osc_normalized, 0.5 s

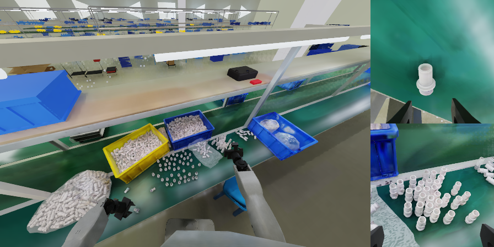R 600 -311 228, 89 -9 -44, -1 -99 17, 89. L 221 420 60, 3 -35 -94, 95 -27 13, 36. Base. Camera 157 61 981, 69 0 -72, 1 -100 1

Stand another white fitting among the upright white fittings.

[0.000, 0.000, 0.000, 0.000, 0.000, 0.000, -0.98, -0.018, 0.005, -0.092, 0.004, 0.013, -0.002, 0.18, 0.000, 0.000, 0.000]
